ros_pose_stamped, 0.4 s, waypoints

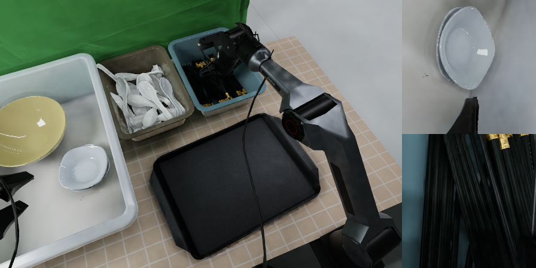R 575 -205 53, 35 3 -94, 8 -100 0, 7. L 324 322 196, 57 -45 -68, 39 -59 71, 70. Camera 85 38 676, 44 -16 -89, -35 -94 0
right_pose: {position: {x: 0.5745, y: -0.2049, z: 0.0528}, orientation: {x: -0.983, y: -0.040, z: -0.179, w: 0.007}}
right_gripper: {position: 0.0075}
left_pose: {position: {x: 0.3239, y: 0.3218, z: 0.1964}, orientation: {x: 0.865, y: 0.306, z: 0.213, w: 0.336}}
left_gripper: {position: 0.0699}

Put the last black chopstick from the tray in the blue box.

right_pose: {position: {x: 0.5749, y: -0.2019, z: 0.0482}, orientation: {x: -0.983, y: -0.045, z: -0.180, w: 0.009}}
right_gripper: {position: 0.0177}
left_pose: {position: {x: 0.3239, y: 0.3217, z: 0.1964}, orientation: {x: 0.864, y: 0.309, z: 0.215, w: 0.334}}
left_gripper: {position: 0.0701}
